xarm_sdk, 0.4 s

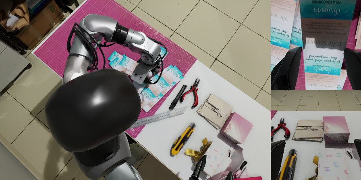R 242 -268 168, 86 42 -28, 42 -91 -7, 82. L 257 134 59, 1 -2 -100, -40 91 -2, 49. Camera 80 -55 748, 13 21 -97, 85 -52 0
right.set_servo_cartesian([241.8, -267.9, 168.3, -166.8, -73.2, 12.2])
right.set_gripper_position(850)
left.set_servo_cartesian([257.1, 133.9, 59.2, -178.9, 0.0, -156.2])
left.set_gripper_position(511)

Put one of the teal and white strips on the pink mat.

left.set_servo_cartesian([260.5, 254.0, 69.6, -179.1, -0.2, -120.4])
left.set_gripper_position(447)
